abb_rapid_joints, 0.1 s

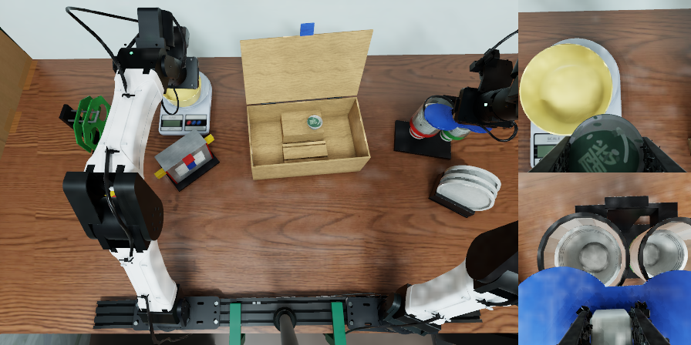R joints -19 105 100 -59 -6 -10, 419 -390 215, 44 -6 -90, -16 -99 -1, 20. L joints -3 121 114 -48 0 1, 544 233 196, 57 -2 -82, -4 -100 -1, 35. Camera 64 34 799, 35 3 -94, 1 -100 -3
T_ROB_R: MoveAbsJ [-19.4,104.8,100.1,-59.4,-5.7,-10.4], vmax, fine, tool0;
T_ROB_R: g_MoveTo 19.9;
T_ROB_L: MoveAbsJ [-2.6,120.5,113.9,-48.2,0.2,1.4], vmax, fine, tool0;
T_ROB_L: g_MoveTo 35.5;

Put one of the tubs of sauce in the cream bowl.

T_ROB_R: MoveAbsJ [-19.7,109.3,102.9,-56.1,-5.3,-9.8], vmax, fine, tool0;
T_ROB_R: g_MoveTo 16.7;
T_ROB_L: MoveAbsJ [0.7,132.0,122.4,-44.3,0.1,0.5], vmax, fine, tool0;
T_ROB_L: g_MoveTo 33.0;
